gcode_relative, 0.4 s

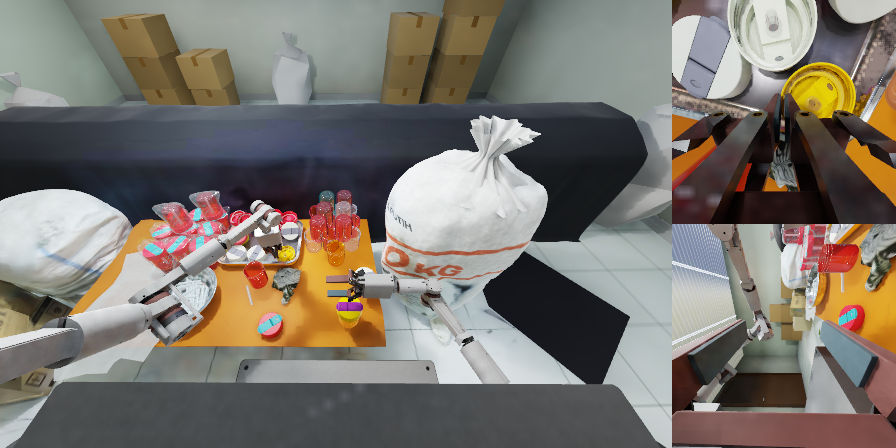R 442 30 222, -1 100 -1, 0 -1 -100, 77. L 687 262 41, 13 4 -99, 27 -96 0, 4. Base. Camera 115 -1 842, 68 1 -73, 0 -100 0

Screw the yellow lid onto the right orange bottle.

T1 G91 G1 X0.0 Y0.0 Z0.0 A0.0 B0.0 C0.0 S78.2
T2 G91 G1 X0.7 Y-2.5 Z41.1 A-0.6 B-1.4 C-1.2 S0.0
